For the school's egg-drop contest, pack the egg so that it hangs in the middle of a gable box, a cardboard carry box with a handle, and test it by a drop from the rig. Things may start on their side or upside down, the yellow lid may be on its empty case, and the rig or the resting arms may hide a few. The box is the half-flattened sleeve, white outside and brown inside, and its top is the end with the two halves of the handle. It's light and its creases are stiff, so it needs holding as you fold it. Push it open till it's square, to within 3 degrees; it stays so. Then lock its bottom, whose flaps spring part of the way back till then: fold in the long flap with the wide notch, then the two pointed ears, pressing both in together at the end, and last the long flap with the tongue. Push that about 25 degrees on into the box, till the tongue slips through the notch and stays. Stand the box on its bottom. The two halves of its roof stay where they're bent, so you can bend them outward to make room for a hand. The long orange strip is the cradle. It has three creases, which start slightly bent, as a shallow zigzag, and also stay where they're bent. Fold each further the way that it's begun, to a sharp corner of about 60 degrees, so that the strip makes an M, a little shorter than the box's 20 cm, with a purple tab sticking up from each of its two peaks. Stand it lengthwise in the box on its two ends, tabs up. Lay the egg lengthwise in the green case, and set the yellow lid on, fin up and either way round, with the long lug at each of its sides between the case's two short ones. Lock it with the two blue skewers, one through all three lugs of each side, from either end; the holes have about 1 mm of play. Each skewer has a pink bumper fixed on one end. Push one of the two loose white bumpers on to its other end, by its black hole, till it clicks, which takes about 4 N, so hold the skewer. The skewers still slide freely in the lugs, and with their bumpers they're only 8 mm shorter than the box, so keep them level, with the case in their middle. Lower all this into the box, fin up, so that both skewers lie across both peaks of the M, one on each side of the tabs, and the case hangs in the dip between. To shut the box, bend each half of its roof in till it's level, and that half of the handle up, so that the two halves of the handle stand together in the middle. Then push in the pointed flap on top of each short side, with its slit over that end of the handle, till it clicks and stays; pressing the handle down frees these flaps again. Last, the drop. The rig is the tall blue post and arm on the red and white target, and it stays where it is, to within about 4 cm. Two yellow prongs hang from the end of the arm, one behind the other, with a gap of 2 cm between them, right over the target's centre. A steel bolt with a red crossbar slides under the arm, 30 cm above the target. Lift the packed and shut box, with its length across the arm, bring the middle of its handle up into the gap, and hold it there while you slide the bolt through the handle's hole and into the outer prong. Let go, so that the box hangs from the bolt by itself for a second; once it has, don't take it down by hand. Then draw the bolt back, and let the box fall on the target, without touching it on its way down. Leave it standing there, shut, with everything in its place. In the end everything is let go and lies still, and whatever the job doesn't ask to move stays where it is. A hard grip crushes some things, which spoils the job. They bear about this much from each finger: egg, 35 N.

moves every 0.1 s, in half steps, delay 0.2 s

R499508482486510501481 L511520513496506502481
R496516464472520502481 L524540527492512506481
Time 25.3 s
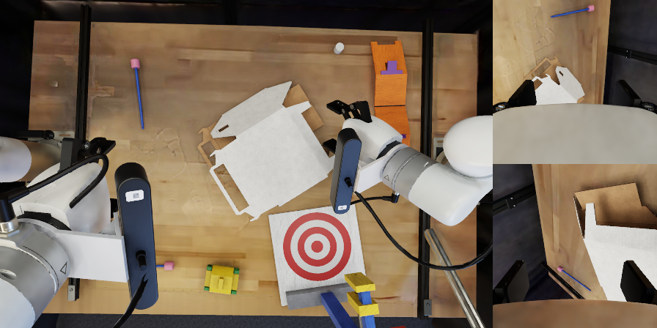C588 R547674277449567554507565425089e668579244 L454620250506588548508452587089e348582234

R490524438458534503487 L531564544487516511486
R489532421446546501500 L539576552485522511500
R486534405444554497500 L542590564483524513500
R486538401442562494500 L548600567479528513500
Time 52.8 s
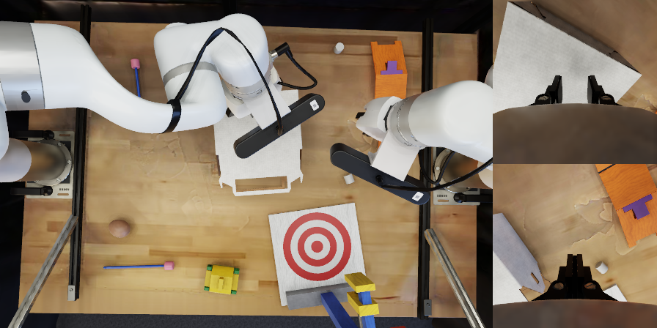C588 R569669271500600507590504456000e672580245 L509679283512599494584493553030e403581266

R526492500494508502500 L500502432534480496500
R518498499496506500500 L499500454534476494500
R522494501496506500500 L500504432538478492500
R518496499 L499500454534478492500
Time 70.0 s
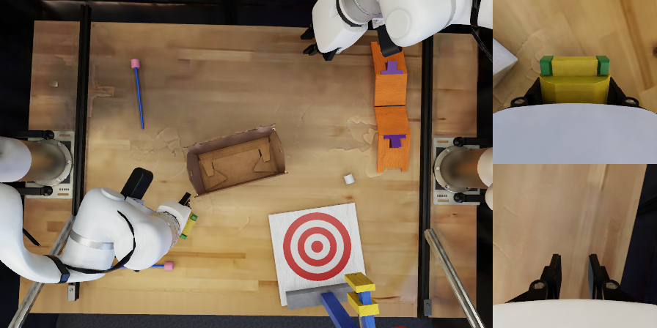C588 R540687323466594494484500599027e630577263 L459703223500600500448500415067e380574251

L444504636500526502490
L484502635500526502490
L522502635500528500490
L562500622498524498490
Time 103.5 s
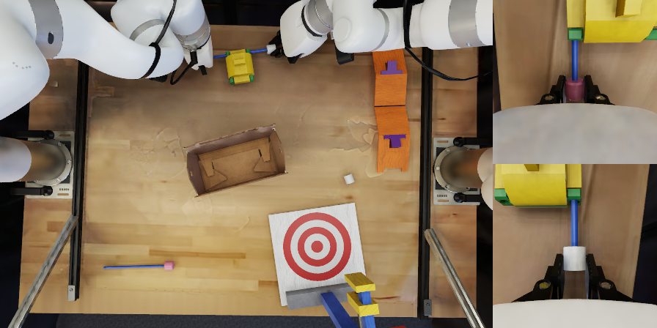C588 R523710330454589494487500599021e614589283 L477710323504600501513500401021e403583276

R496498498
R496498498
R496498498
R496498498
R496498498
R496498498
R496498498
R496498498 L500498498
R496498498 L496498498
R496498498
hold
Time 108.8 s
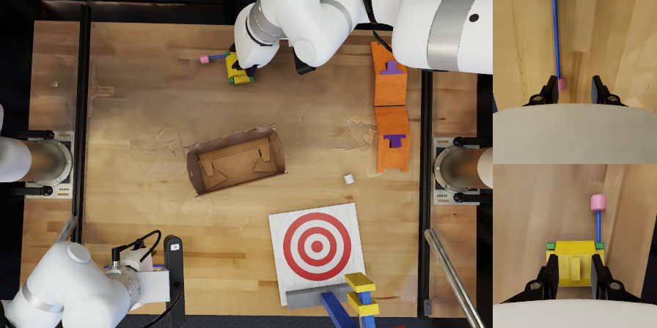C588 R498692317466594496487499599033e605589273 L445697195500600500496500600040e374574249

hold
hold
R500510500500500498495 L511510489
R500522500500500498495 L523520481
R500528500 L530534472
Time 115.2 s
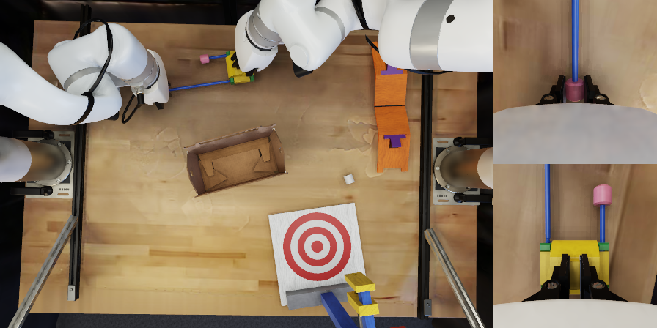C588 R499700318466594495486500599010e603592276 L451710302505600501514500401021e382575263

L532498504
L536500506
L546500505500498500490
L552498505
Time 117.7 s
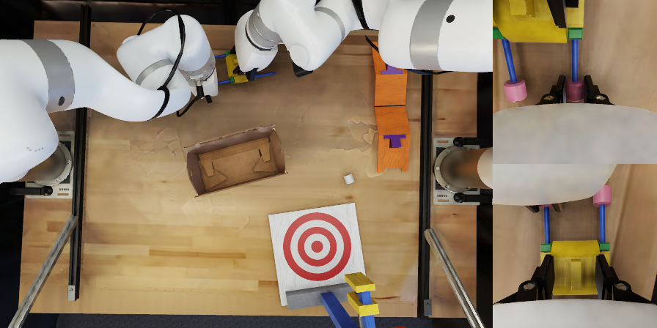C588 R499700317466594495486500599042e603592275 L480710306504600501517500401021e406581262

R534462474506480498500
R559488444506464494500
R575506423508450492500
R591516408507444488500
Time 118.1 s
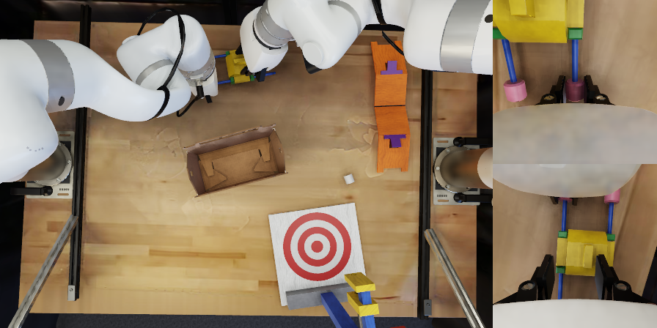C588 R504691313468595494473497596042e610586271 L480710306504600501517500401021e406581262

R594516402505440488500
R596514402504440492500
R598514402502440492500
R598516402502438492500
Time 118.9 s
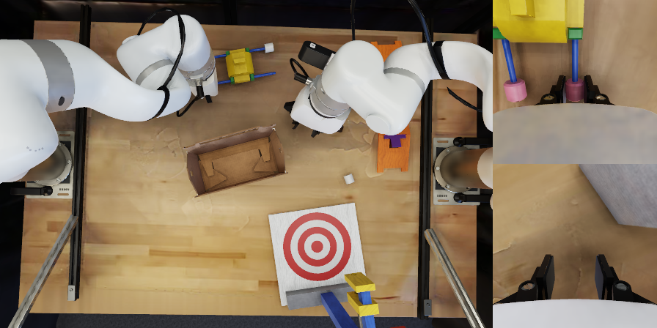C588 R542696273492598480406499534042e632576255 L480710306504600501517500401021e406581262

R596514404492440496500
R583512423494450498500
R566510436494460500500
R553508451494468498500
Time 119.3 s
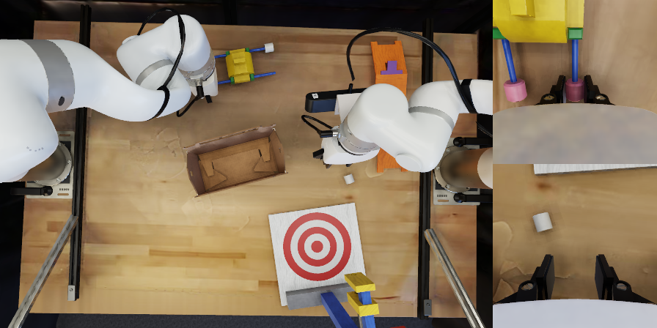C588 R562699253504596474401501488042e643574247 L480710306504600501517500401021e406581262

R544508461494474498500
R521504479496488500500
R506502496
hold
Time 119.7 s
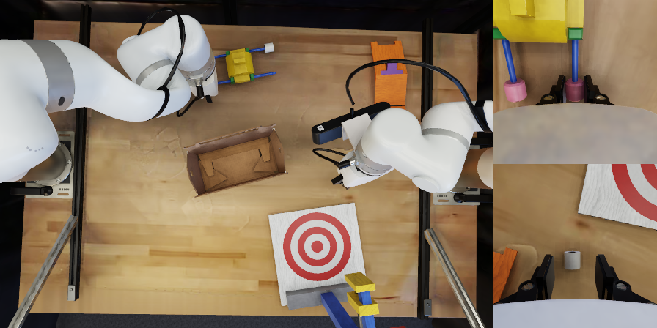C588 R572700243510595471406500466042e649575244 L480710306504600501517500401021e406581262

hold
R502518500
R500534500
R506546498
R504552498
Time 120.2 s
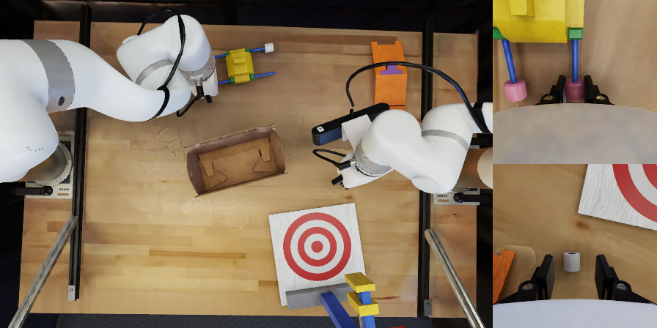C588 R571702243509595471406499466042e647575245 L480710306504600501517500401021e406581262

R506544498
R508532498
R504516498
R504504498
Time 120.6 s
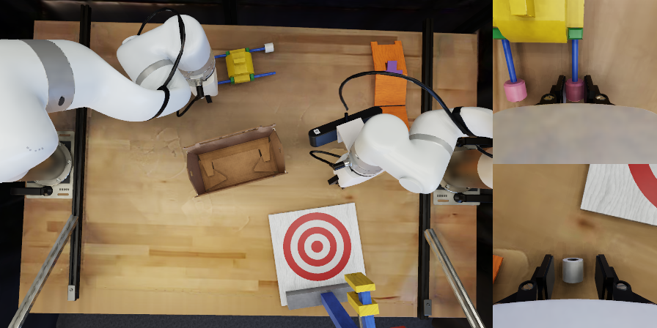C588 R572711243510595471406499466042e639574248 L480710306504600501517500401021e406581262

hold
hold
R500500500500500500460
R500500500500500500460
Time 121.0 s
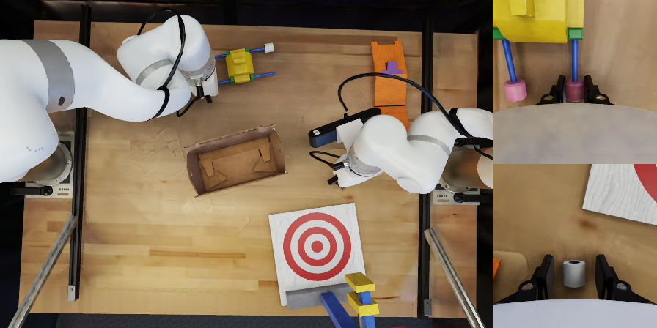C588 R572713243510595471406500466042e637575249 L480710306504600501517500401021e406581262

R500500500500500500471
R500500500500500500480
R500500500500500500480
R500500500500500500480
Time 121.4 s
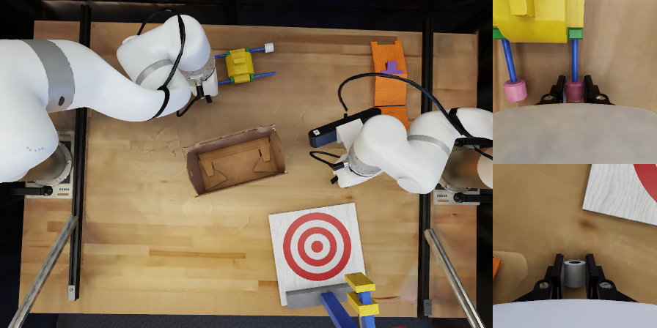C588 R572713243510595471406500466021e638574248 L480710306504600501517500401021e406581262

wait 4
R500476500
R500454500
R479450523504514502490
R469458544508528502490
R454478573510548501490
R442496594512564499490
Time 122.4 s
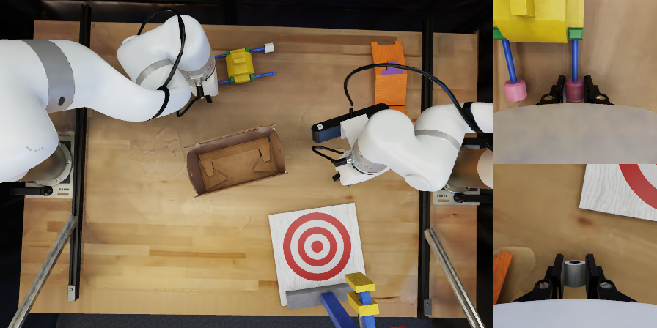C588 R571705245509595472404501473021e643574247 L480710306504600501517500401021e406581262

R436504606510572499490
R431502612508576502490
R433502614506576504490
R431502614504576506490
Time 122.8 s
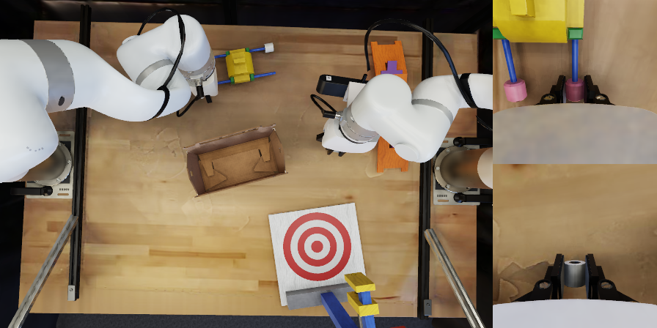C588 R558703266497598479403502524021e638575250 L480710306504600501517500401021e406581262

R433504614500576506490
R433504614498576508490
R435504612494574508490
R437504610493572510490
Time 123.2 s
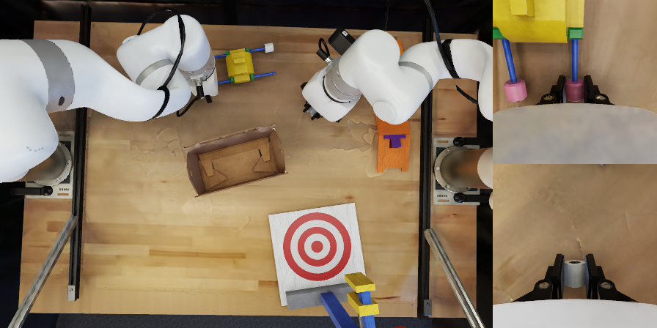C588 R544704290482598487434498575021e628577259 L480710306504600501517500401021e406581262

R443504592495558510490
R454508571494542508490
R464518536496522504490
R475526512500506500490
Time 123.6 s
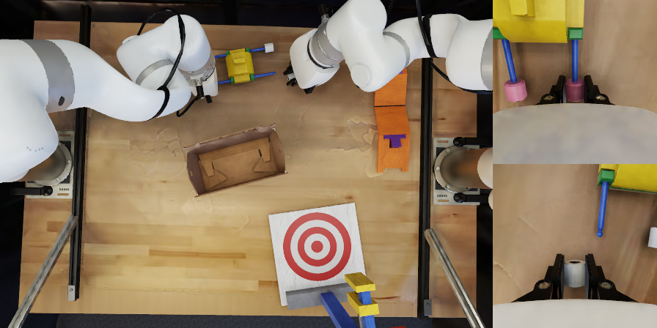C588 R531705310471595494478499597021e619581268 L480710306504600501517500401021e406581262

R486518499
R496506500
hold
hold
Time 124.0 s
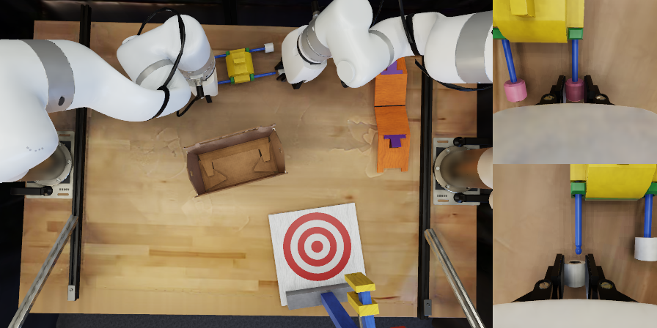C588 R527708313470595495484500599021e614583271 L480710306504600501517500401021e406581262

hold
R496500502
R494500504
R490500503
R488500501
R488500499
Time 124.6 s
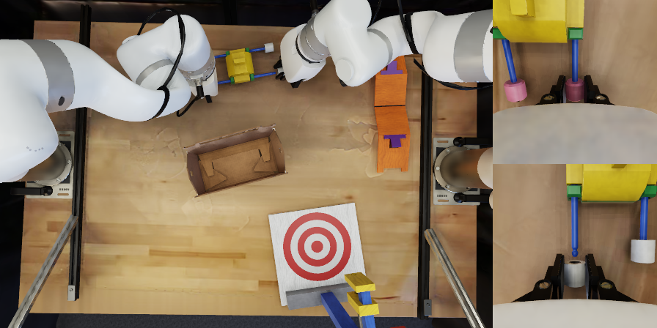C588 R526708314469595496484499599021e614584271 L480710306504600501517500401021e406581262

R488500499
R492500498
R496500498
hold
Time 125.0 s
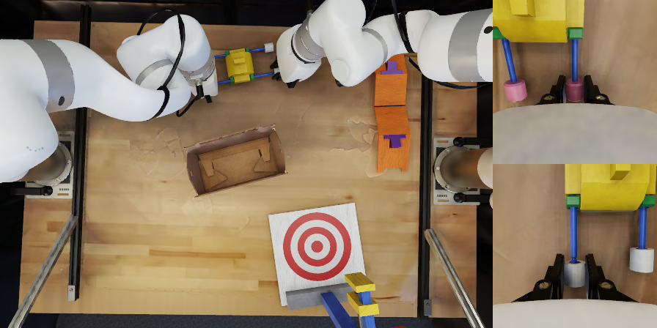C588 R524708314470595495484500599021e613585272 L480710306504600501517500401021e406581262

hold
R496500500
R492500498
R490500499
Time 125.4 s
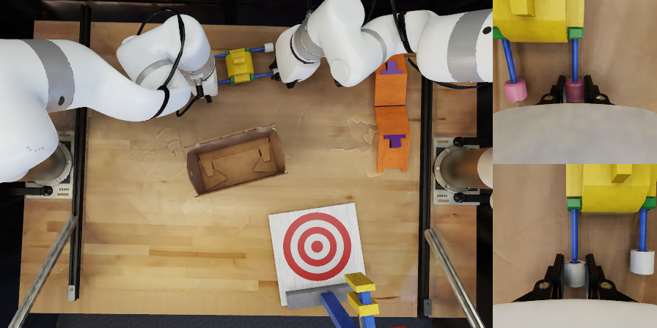C588 R523708314469595495484500599021e612585272 L480710306504600501517500401021e406581262

R490500499
R488500499
R488498499
R494498498
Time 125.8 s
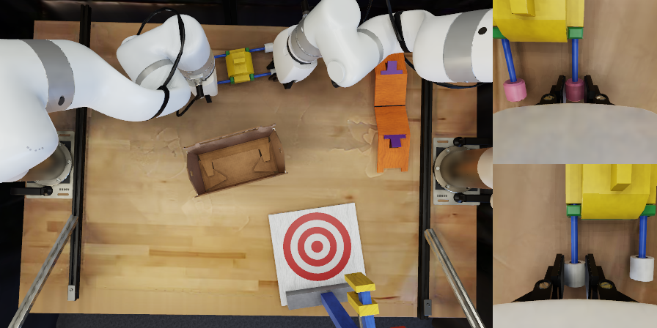C588 R521708313470595495484500599021e611585272 L480710306504600501517500401021e406581262

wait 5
R500500500
R504500500
R502498500
R502500500
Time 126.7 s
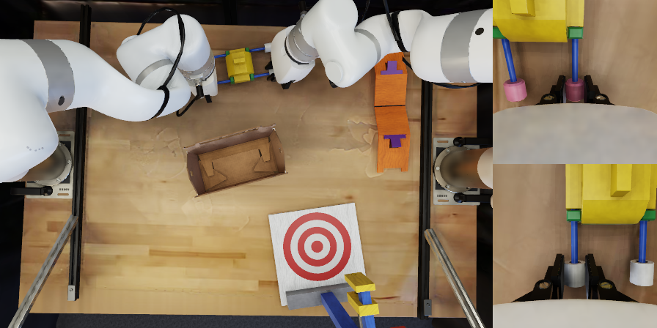C588 R521708313470595495484500599021e611586272 L480710306504600501517500401021e406581262

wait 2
R500500500500500500514 L500500500500500500514
R500500500500500500514 L500500500500500500513
R502500500500500500512 L500500500500500500511
hold
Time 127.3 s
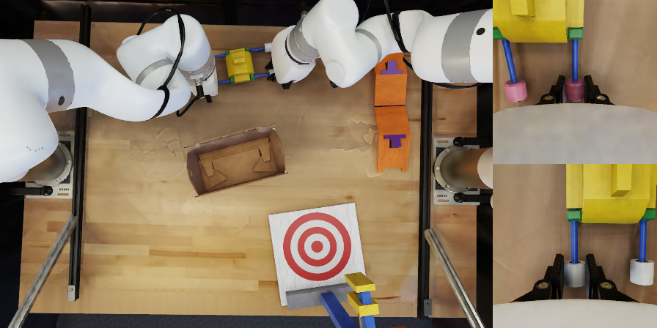C588 R521708313469595496484499599026e611585272 L480710306504600501517500401026e406581262

hold
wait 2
R500474500 L500478500
R500450500 L500456500
R491412491500500504500 L506420494500500496500
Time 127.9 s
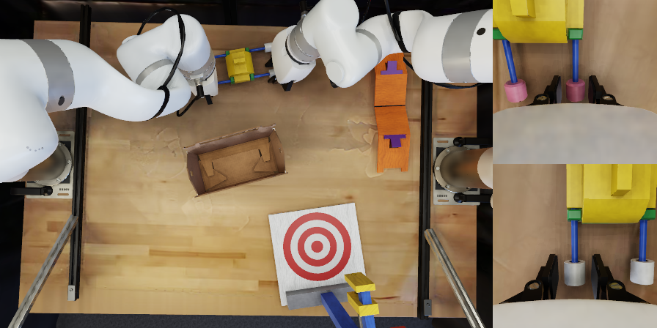C588 R521708313470595495484500599034e612585271 L480709306504600501517500401033e404581262

R487388477500498506500 L507398486502500494500
R480370463501498510500 L513382479501498490500
R479368455499498510500 L510376471501498488500
R474374437499496512500 L514372465503500486500
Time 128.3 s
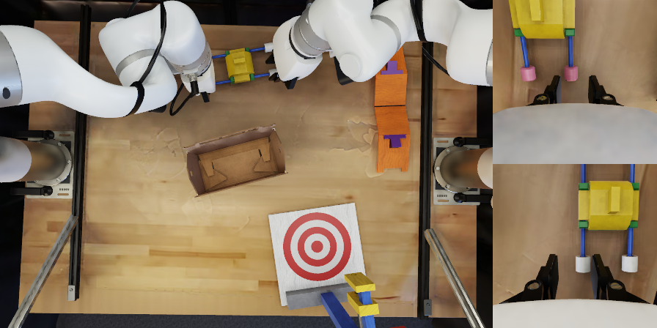C588 R520689309468595494484501599034e620580265 L480692304506600501517500401033e392577261

R469382426499496516500 L514374459503500486500
R466398408499494518500 L519384443503500482500
R464410398497494518500 L524392428505498476500
R463422388497494518500 L522418404506498472500
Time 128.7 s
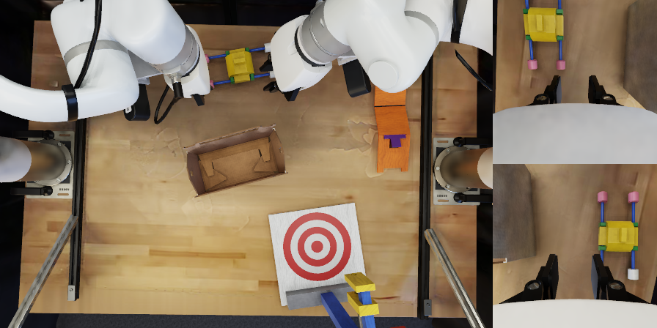C588 R514664295459591492482501598034e632575256 L482666296515599504519501402033e374574261

R461428386497494520500 L525440388508500467500
R465450390497494518500 L523464376508500467500
R470468400499494516500 L522472374508498465500
R479488425499494512500 L515486389506500472500
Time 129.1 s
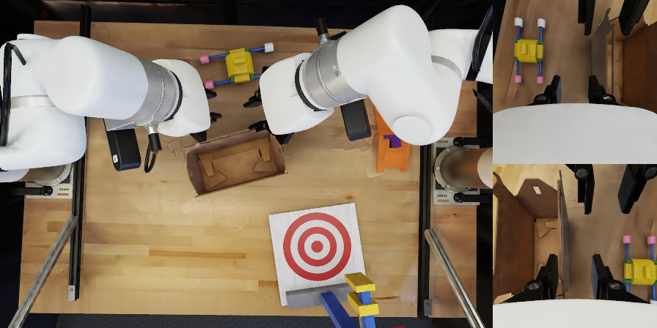C588 R506648272446584488479500598034e639574250 L489648276538592510523501403033e359575260

R487498449498496508500 L512496403507502476500
R497504478 L510502433505500484500
R500504492 L505506456503502490500
L503504482
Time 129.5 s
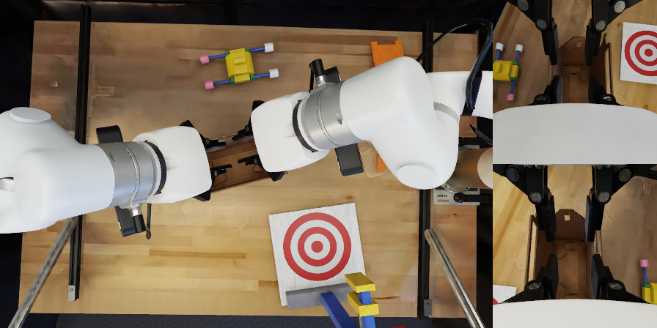C588 R502645259440579486476499597034e641574248 L493644254557581514525500403033e353576257

L498506496
hold
hold
hold
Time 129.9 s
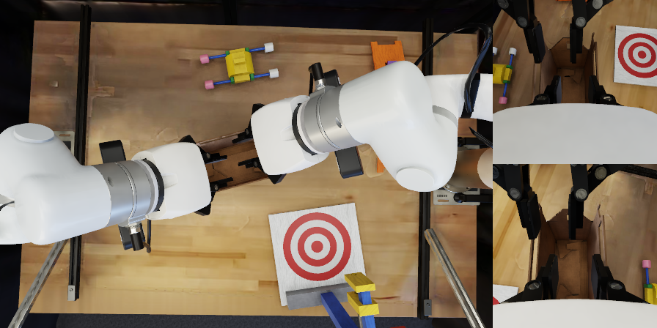C588 R502645258440579485476500597034e641574248 L494645250560579515524500403033e353576255

R500524500500500500472 L500524500500498500473
R500550500500500500472 L500550502500500500473
R506578500500500496482 L496578502500500504483
R506586500 L496586502
R502574508 L498574492
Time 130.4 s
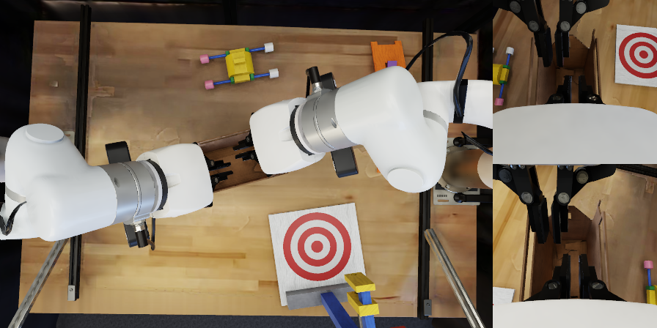C588 R501651258439578486476499597006e639574249 L494651250561578515524499403006e355576254

R501560516 L499560484
R494532532 L506532470
R492514541 L508514459
R489502543 L511502455
